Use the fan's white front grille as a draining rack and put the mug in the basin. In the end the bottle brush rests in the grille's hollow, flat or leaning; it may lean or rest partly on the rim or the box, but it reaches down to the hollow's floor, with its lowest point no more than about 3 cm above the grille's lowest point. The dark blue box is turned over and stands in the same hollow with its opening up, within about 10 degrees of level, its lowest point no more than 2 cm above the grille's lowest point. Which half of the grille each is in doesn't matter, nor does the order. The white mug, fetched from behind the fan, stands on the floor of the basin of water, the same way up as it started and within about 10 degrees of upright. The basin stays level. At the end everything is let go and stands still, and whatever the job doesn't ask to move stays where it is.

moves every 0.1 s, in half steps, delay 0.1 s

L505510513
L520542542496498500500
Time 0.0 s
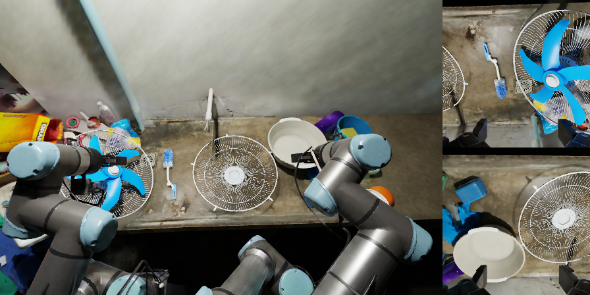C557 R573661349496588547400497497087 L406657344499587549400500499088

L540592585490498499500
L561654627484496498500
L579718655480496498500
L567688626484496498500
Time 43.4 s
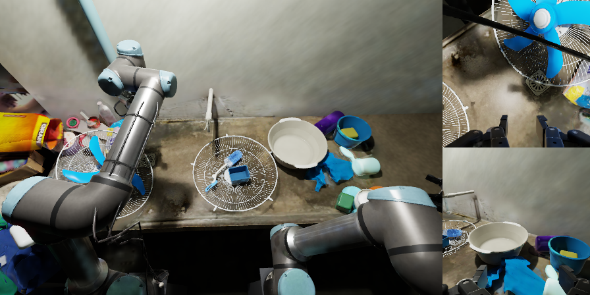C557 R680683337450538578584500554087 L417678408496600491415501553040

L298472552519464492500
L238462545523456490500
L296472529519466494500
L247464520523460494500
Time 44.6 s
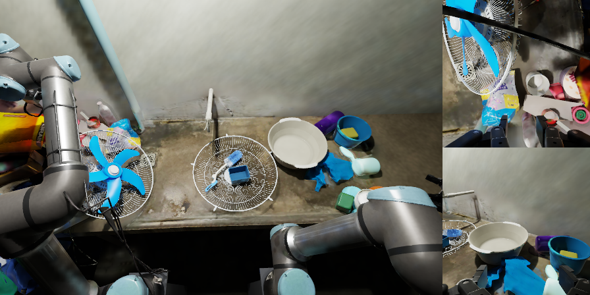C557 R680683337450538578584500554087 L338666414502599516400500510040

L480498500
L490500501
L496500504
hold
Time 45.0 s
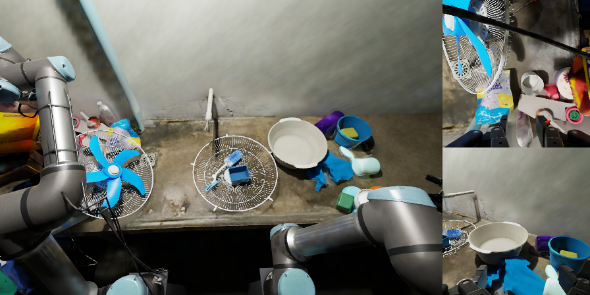C557 R680683337450538578584500554087 L334666413501599517400500508040

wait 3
L495516508498504502500
L482556522489518509500
L465612543478536516500
L449676563465556525500
L438732578455576531500
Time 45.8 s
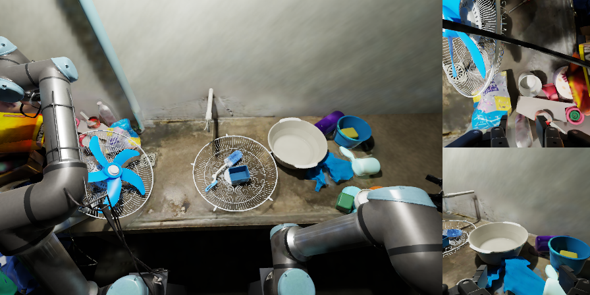C557 R680683337450538578584500554087 L332672416499599513401497514040

L449696563461564526500
L445720563455574526500
L448732559449578525500
L448744555445582523500
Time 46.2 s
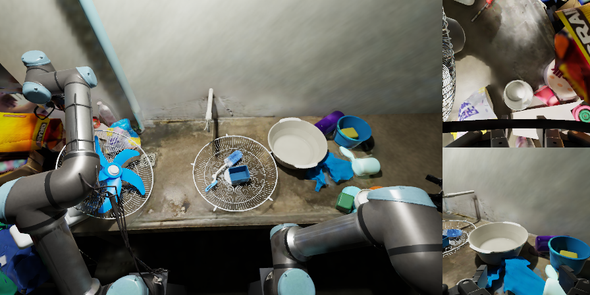C557 R680683337450538578584500554087 L325697424489599497410491543040

L462692540456566518500
L469672531458560514500
L478630522469544509500
L484588514477530506500
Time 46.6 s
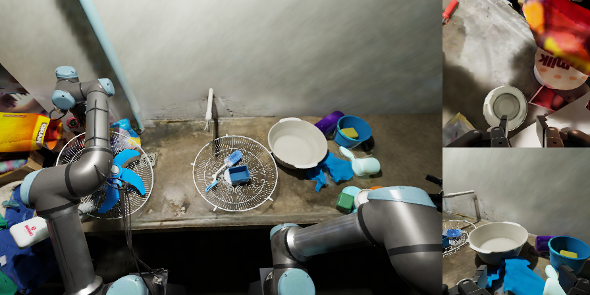C557 R680683337450538578584500554087 L320722429478596483427496569040

L491554509485520505500
L496528504492510503500
L498514502496506502500
L500506500
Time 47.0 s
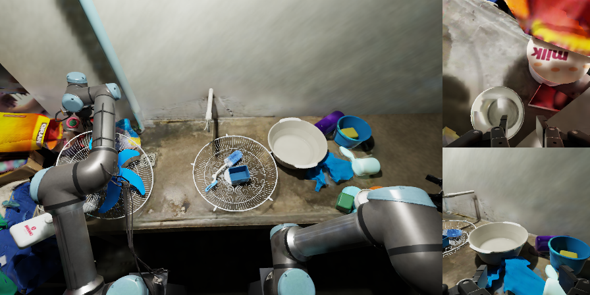C557 R680683337450538578584500554087 L318731431474594478435500576040

hold
hold
hold
L496512498
L494520495
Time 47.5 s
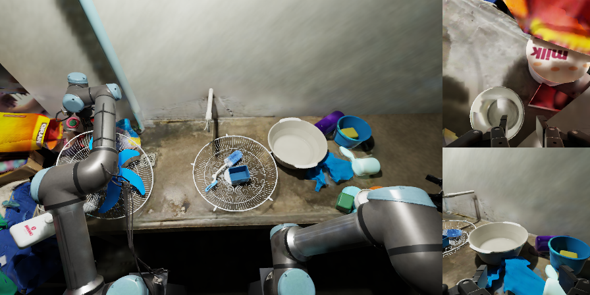C557 R680683337450538578584500554087 L318731431474594478435500576040

L490528495
L489532493
L487534491
L487534491
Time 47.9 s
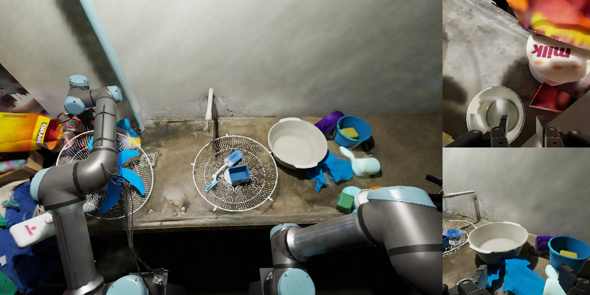C557 R680683337450538578584500554087 L318735430474594477435501576040

L487534491
L487534491
L489528491
L489522493
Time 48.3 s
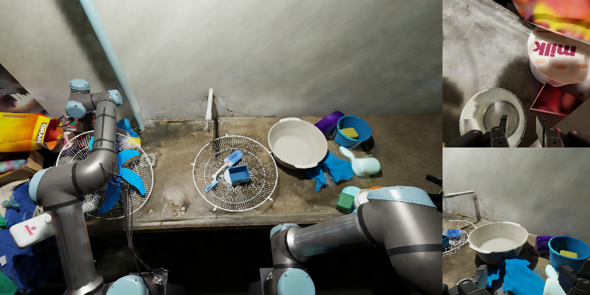C557 R680683337450538578584500554087 L316740429474594477435501576040

L490516495
L492512495
L494508497502500500461
L496506498500500500461
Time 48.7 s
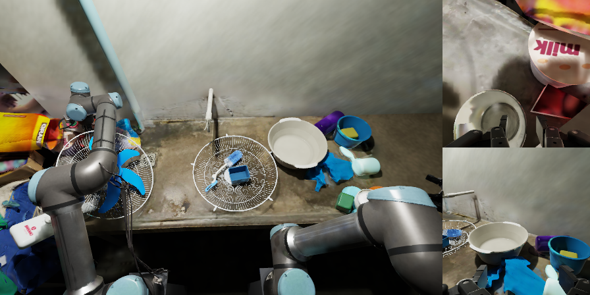C557 R680683337450538578584500554087 L315743428474594477435501576040

L496502498500500500461
hold
L498498500500500500475
L498498500500500500489
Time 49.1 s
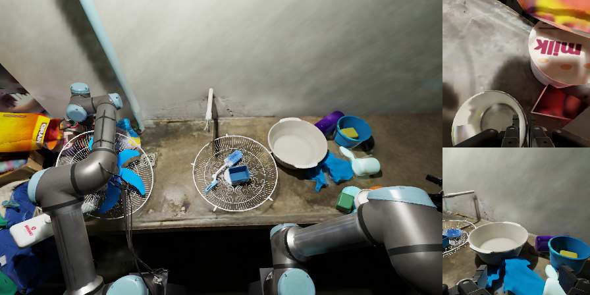C557 R680683337450538578584500554087 L315743428474594477436501576009

L498486500500500500493
L500476500500500500493
L500466500502500500493
L500458500
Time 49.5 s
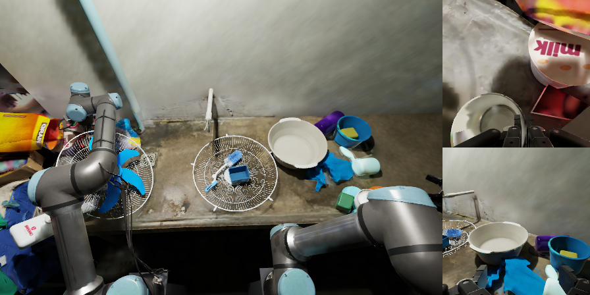C557 R680683337450538578584500554087 L315743428474594477436501576007

L500452502
L500448502
L500448502
L502448502
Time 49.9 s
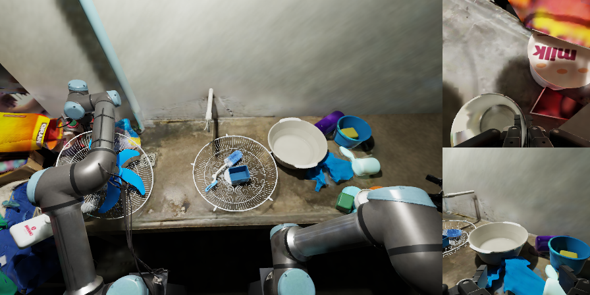C557 R680683337450538578584500554087 L315738428474594477436500576007

L502458502
L500468502
L500478502
L500484502
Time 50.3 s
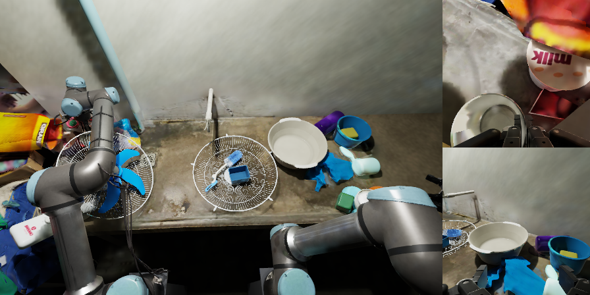C557 R680683337450538578584500554087 L315734428474594478436500577007

L500488502
L500490502
L500492500
L500494500
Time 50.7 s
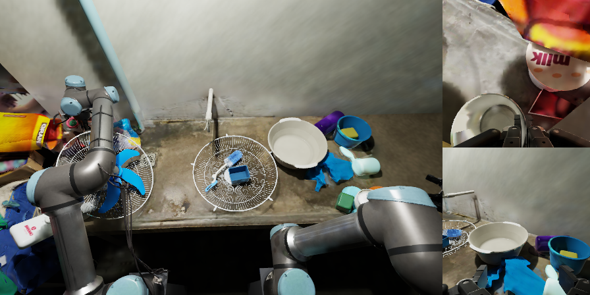C557 R680683337450538578584500554087 L315733428474594478436500577007

L500496500
hold
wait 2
L516456506506500499493
L554346518521502494493
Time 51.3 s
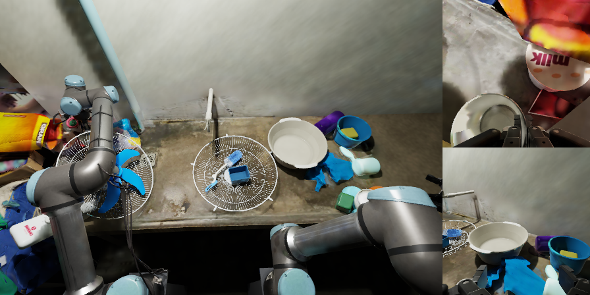C557 R680683337450538578584500554087 L315732428474594478436500576007

L609198519540506486493
L603220517537506488493
L581276510529504489493
L616204486542508486493
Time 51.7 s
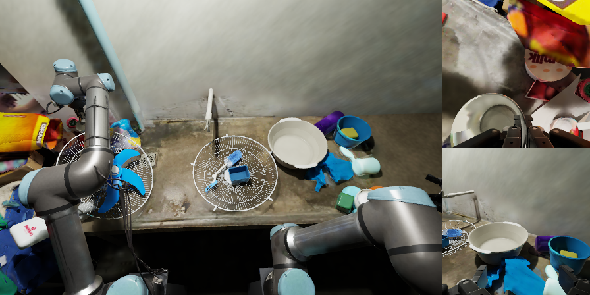C557 R680683337450538578584500554087 L324707431477597490437493577007

L592270485531506489493
L635172454546512483493
L609240457536510486493
L582308464527508489493
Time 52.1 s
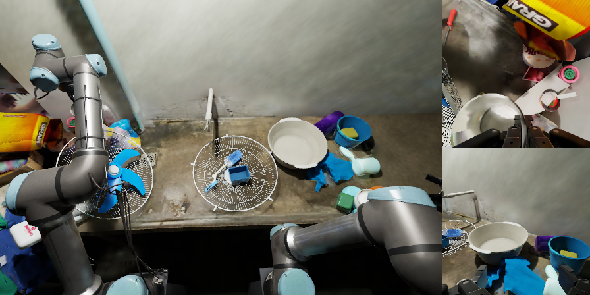C557 R680683337450538578584500554087 L337676429482598505438485577007

L596280444531510487493
L591300439529510489493
L574338447523508490493
L552388461517506494493
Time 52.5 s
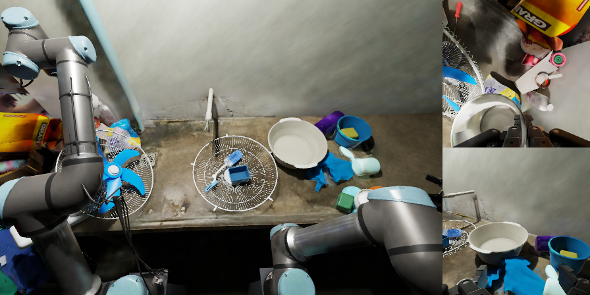C557 R680683337450538578584500554087 L348649423488598518440478577007

L531438477508502497493
L515470490
L506486497
L504494498
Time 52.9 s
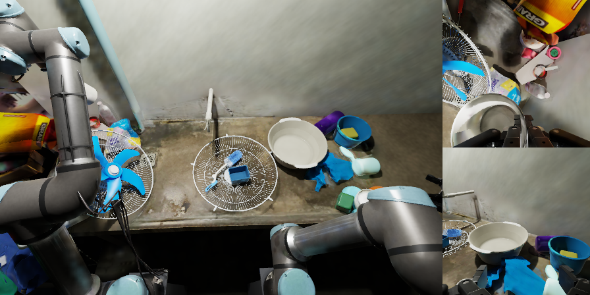C557 R680683337450538578584500554087 L353639420490597523441475577007

hold
hold
L506500505500504500493
L519500512500510502493
L542502526500522504493
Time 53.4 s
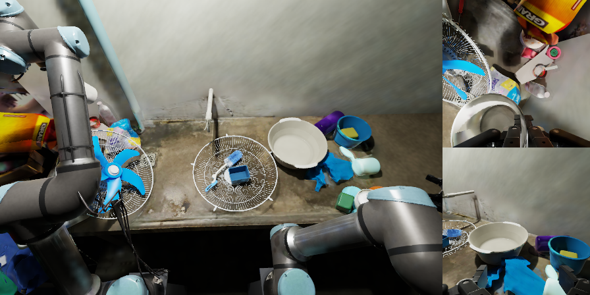C557 R680683337450538578584500554087 L353638420490597524441475577007

L572504544497536506493
L604510561497550508493
L637512576495564510493
L670514586495578514493
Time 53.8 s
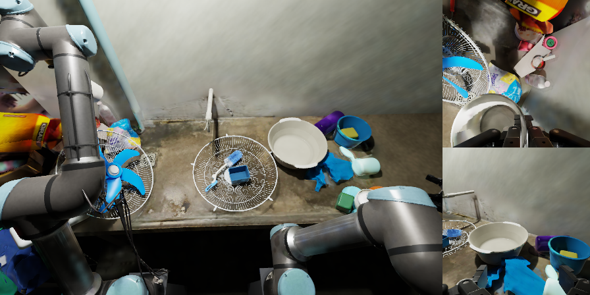C557 R680683337450538578584500554087 L361638424491597525453474584007

L702518593496590516493
L732520594496602518493
L760524591496612520493
L706520568496588516493
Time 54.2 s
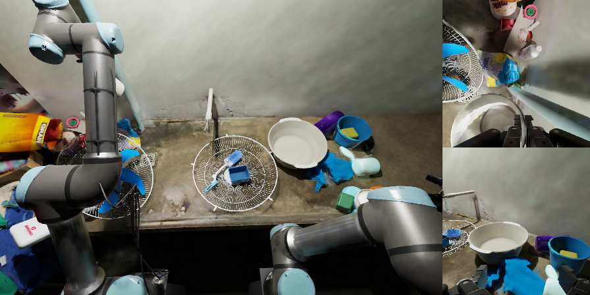C557 R680683337450538578584500554087 L384639435495597526487474596007

L725524559496594516493
L746528550498602518493
L699524537499582514493
L730528530500594516493
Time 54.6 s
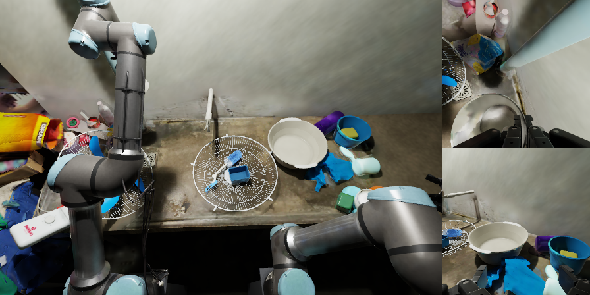C557 R680683337450538578584500554087 L412641442498597526528476593007

L757532521500604518493
L710528514501584514493
L741532503502596516493
L763536487502606518493
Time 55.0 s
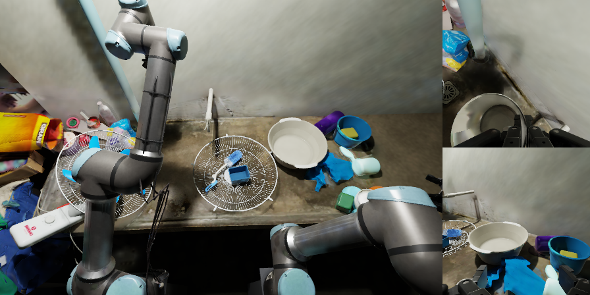C557 R680683337450538578584500554087 L439644445502597526563478575007

L712530488503586514493
L738534472502596516493
L752536456504602519493
L703534463503582514493
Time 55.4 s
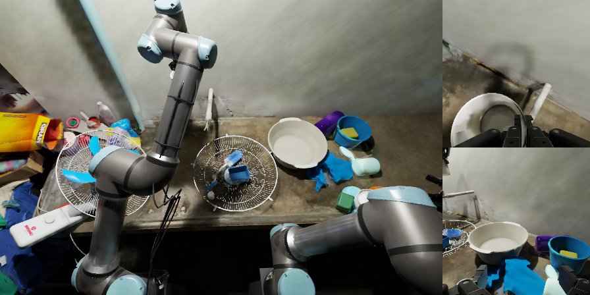C557 R680683337450538578584500554087 L468647443506596526588483544007

L723540447504590517493
L728536431507594515493
L744538413506602517493
L692532427505582513493
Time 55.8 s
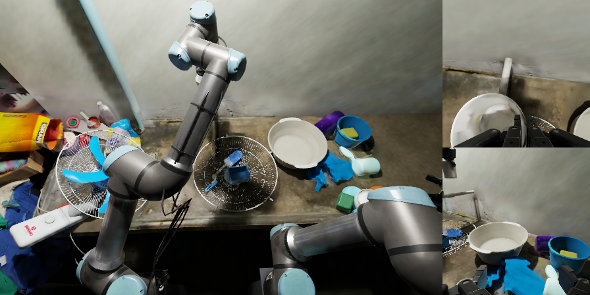C557 R680683337450538578584500554087 L495652437509597524599489507007

L689534419507582513493
L680534414507580513493
L678534408507580511493
L669534405507578511493
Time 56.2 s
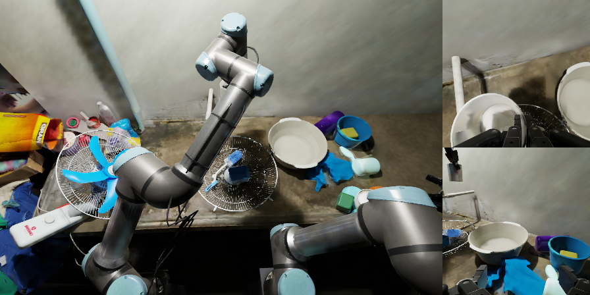C557 R680683337450538578584500554087 L519656427512597523596495471007

L648530411507568511493
L620526424505556509493
L586520443503542506493
L554514463504526504493
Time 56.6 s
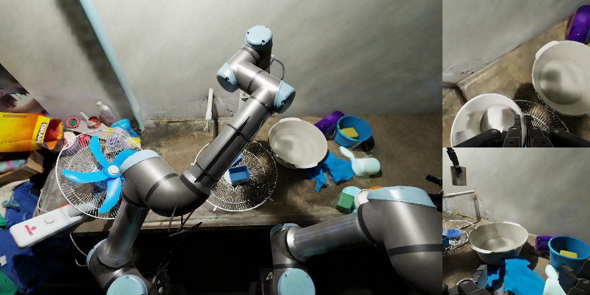C557 R680683337450538578584500554087 L538659417514597521583500445007

L530508479502516502493
L515504490502508500493
L508502497
L504502498
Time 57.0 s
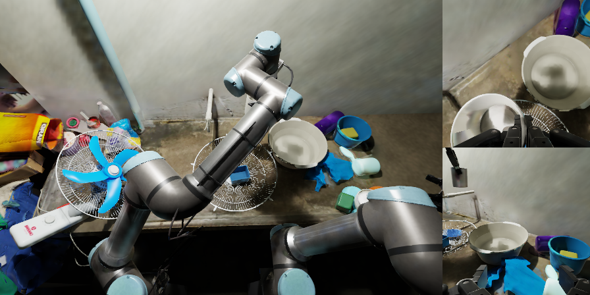C557 R680683337450538578584500554087 L542661413515597521578501438007

hold
hold
hold
hold
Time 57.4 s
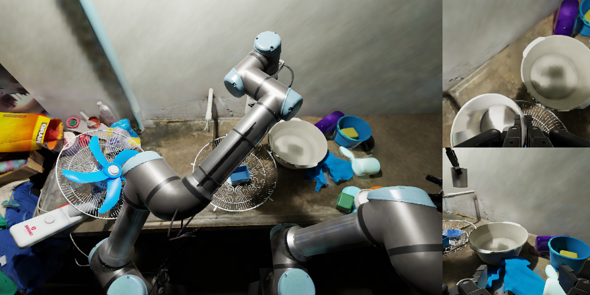C557 R680683337450538578584500554087 L543661413515597521578501437007

L518518504
L567564509502506498493
L633632512502512496493
L702714509505518494493
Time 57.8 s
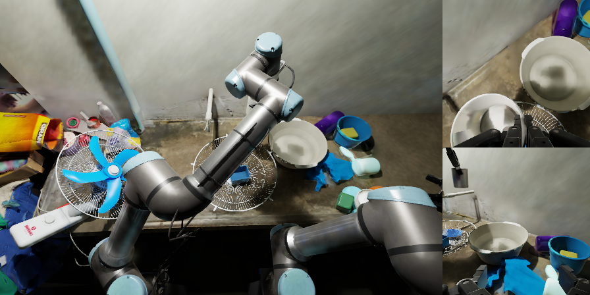C557 R680683337450538578584500554087 L546663413516596521577501437007

L677690504502516496493
L708736487505518494493
L654682486502514496493
L678722468505516494493
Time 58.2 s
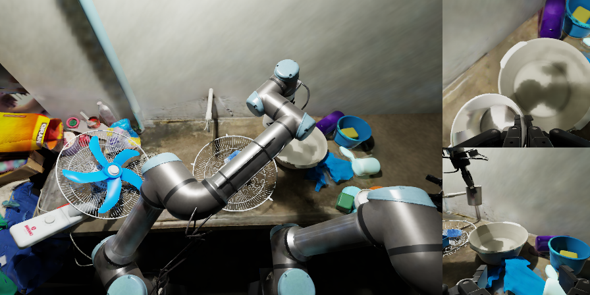C557 R680683337450538578584500554087 L568686414520596522573501431007

L631672473502512496493
L649702459505514494493
L642706448505516494493
L611666457502512496493
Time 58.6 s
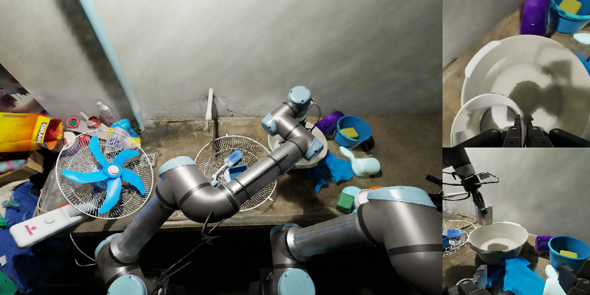C557 R680683337450538578584500554087 L587708411523595522569500427007

L588640461502510496493
L555592474500506498493
L532558483
L517534492
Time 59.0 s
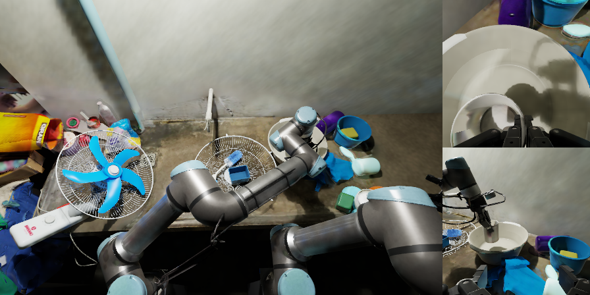C557 R680683337450538578584500554087 L598725406526594522565500424007

L509520495
L504514498
L502510498
L500510500
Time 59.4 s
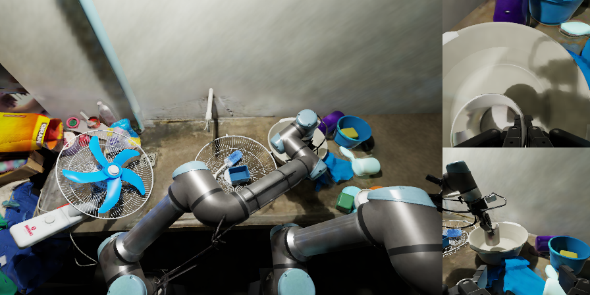C557 R680683337450538578584500554087 L600728405526594522565500424007

L500508500
L500508500
L500508500
L500508500
L500508500
L500508500
L500506500
hold
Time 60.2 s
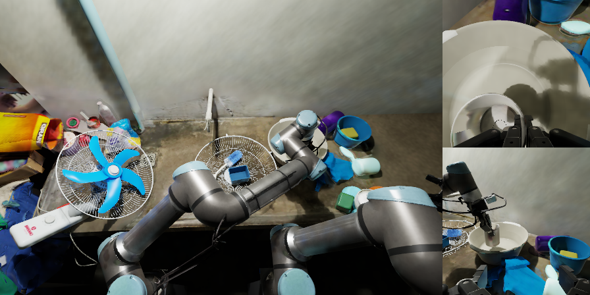C557 R680683337450538578584500554087 L600729405526594522565500424007

hold
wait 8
L500506500
L500514500
L500524500
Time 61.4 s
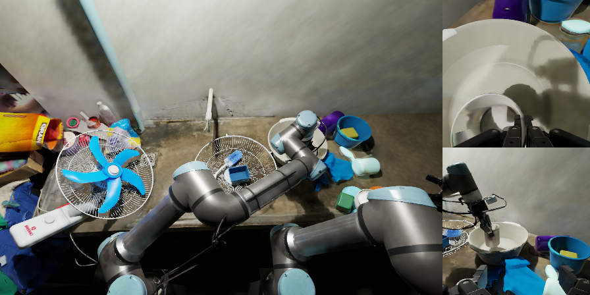C557 R680683337450538578584500554087 L600729405526594522565500424007

L498532500
L498538500
L498542500
L498538500
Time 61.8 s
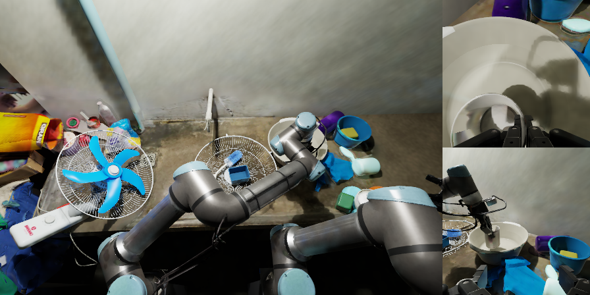C557 R680683337450538578584500554087 L600731405527594522565500424007

L498534500
L498528500
L498524500
L498520500500500502540
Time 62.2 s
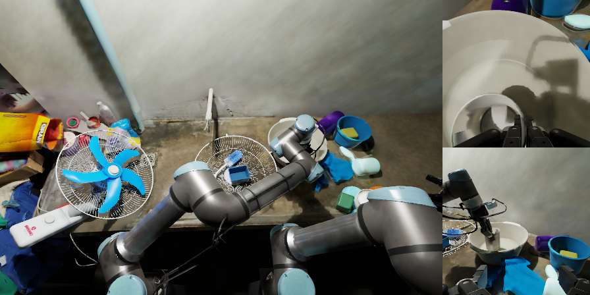C557 R680683337450538578584500554087 L600735405527594522565500424007

L498518500500500502540
L498514500500500502540
L498512500500500502540
L496502498500500502534
